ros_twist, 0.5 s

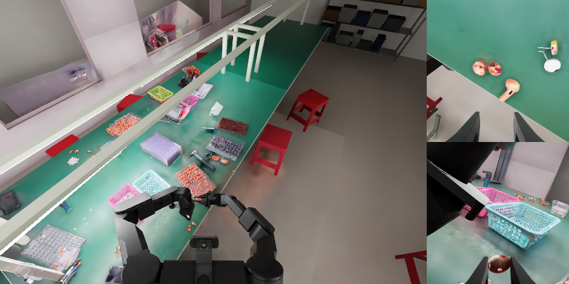R 447 77 94, -1 100 10, 96 -2 29, 17. L 345 106 72, -39 -13 -91, 92 -13 -37, 26. Camera -76 -22 1215, 66 -1 -75, 1 -100 1

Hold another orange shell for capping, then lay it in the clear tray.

right_twist: {linear: {x: 0.007, y: -0.005, z: -0.001}, angular: {x: 0.00, y: 0.00, z: -0.03}}
right_gripper: {position: 0.013}
left_twist: {linear: {x: -0.019, y: -0.054, z: -0.017}, angular: {x: 0.39, y: -0.56, z: -0.85}}
left_gripper: {position: 0.027}
